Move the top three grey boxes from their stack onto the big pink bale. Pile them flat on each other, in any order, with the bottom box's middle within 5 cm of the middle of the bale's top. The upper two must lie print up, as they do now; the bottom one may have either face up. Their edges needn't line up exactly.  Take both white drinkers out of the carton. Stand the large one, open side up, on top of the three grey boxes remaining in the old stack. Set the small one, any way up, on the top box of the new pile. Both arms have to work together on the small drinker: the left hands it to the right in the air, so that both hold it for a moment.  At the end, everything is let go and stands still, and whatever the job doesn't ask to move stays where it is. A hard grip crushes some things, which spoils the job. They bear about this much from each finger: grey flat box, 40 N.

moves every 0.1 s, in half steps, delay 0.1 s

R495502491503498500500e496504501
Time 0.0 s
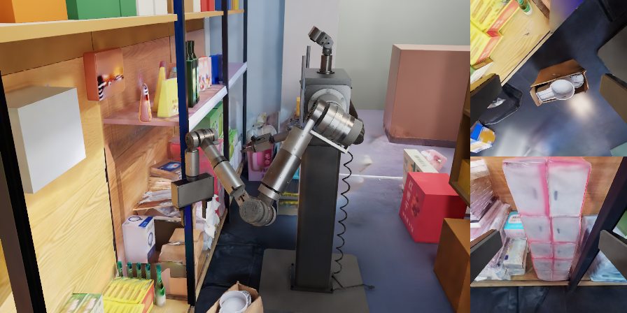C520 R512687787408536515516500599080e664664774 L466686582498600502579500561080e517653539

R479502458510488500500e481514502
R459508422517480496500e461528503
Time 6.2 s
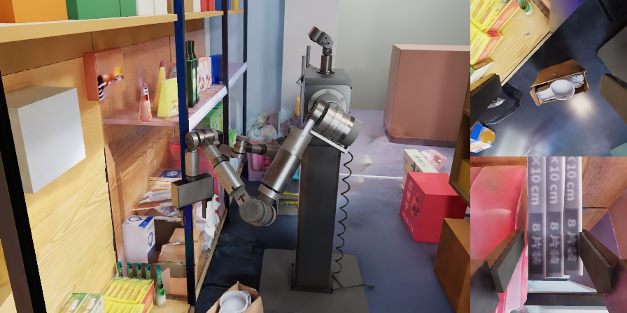C520 R459666767442501582499400500042e572676744 L466686582498600502579500561080e517653539

R494524533500524500500e437470505
R489522506
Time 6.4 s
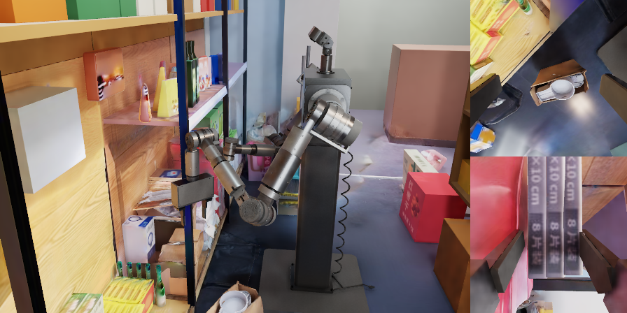C520 R459669773455502589499400501042e564672742 L466686582498600502579500561080e517653539

R497520500
R500514500
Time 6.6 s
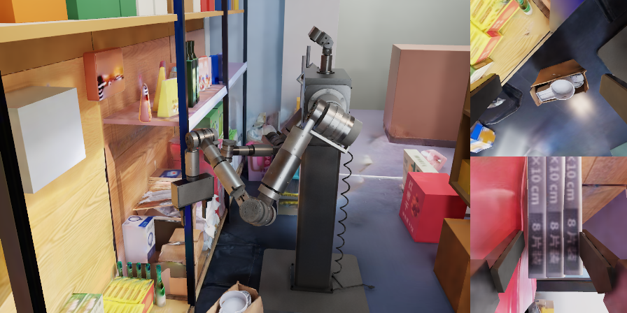C520 R458672773455501589500400501042e562671743 L466686582498600502579500561080e517653539

R500506500
Re492498509
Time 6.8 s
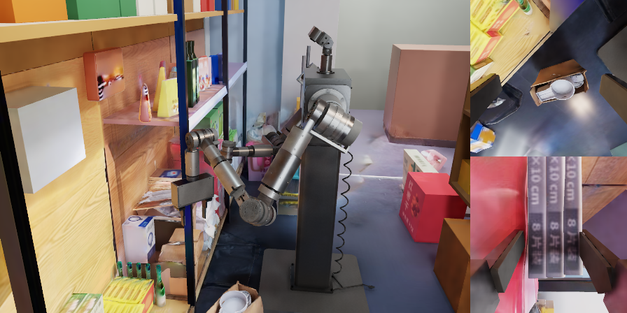C520 R458673773455501589500400500042e562671743 L466686582498600502579500561080e517653539

Re492498509
hold
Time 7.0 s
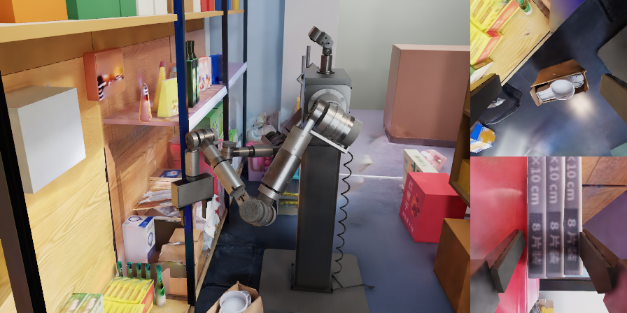C520 R458673772455501589499400501042e562671743 L466686582498600502579500561080e517653539

hold
hold
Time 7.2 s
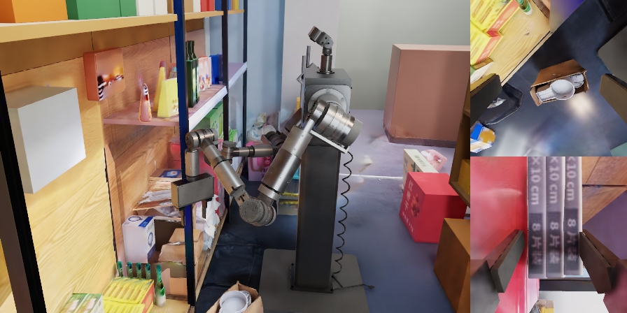C520 R458673772455501589499400501042e561671743 L466686582498600502579500561080e517653539

R500502500500500500515 L507512489506506501479
R500500500500500500515 L515524480508514501479
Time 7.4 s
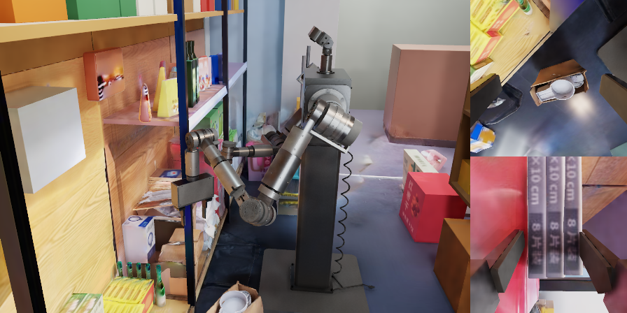C520 R458673772455501589499400501047e561671743 L466686582498600503580499561073e518654538

R510500481 L528544459514522501494
R519500464 L538560446521532504500
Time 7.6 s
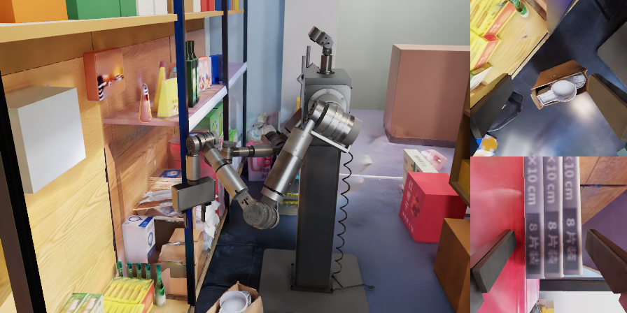C520 R459673772456501590500400500057e561671743 L467689580498600508584497554061e523655533

R535502430499496498500e513504481 L549574427525536503500
R551504404499492498500e525508474 L555582419527540501500
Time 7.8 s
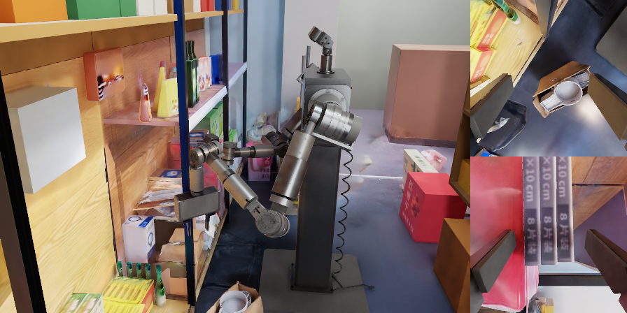C520 R461672768456501590500400500057e562671741 L471695575497598519591495541061e533657525

R562504415494466492500 L558586416525540503500
R575514434487442485500 L558586416527538501500
